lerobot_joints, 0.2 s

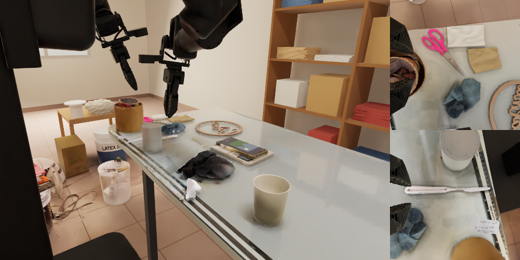R joints -47 -12 80 -86 38 -4 84, 299 68 88, -14 4 -99, 27 96 0, 27. L joints -76 85 -116 -144 106 24 59, 246 250 167, 33 0 -94, -24 -97 -8, 39. Camera -172 -722 340, 57 76 -32, 80 -60 1
{"right_j1.pos": -47.1, "right_j2.pos": -12.0, "right_j3.pos": 80.2, "right_j4.pos": -85.6, "right_j5.pos": 38.3, "right_j6.pos": -3.6, "right_j7.pos": 84.2, "right_grip.pos": 28, "left_j1.pos": -75.6, "left_j2.pos": 84.6, "left_j3.pos": -115.7, "left_j4.pos": -144.1, "left_j5.pos": 105.6, "left_j6.pos": 23.7, "left_j7.pos": 58.7, "left_grip.pos": 41}

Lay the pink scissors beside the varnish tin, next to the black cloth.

{"right_j1.pos": -48.0, "right_j2.pos": -18.5, "right_j3.pos": 75.1, "right_j4.pos": -93.5, "right_j5.pos": 35.6, "right_j6.pos": 0.7, "right_j7.pos": 88.7, "right_grip.pos": 29, "left_j1.pos": -80.3, "left_j2.pos": 75.3, "left_j3.pos": -112.7, "left_j4.pos": -130.8, "left_j5.pos": 106.5, "left_j6.pos": 38.5, "left_j7.pos": 48.0, "left_grip.pos": 42}
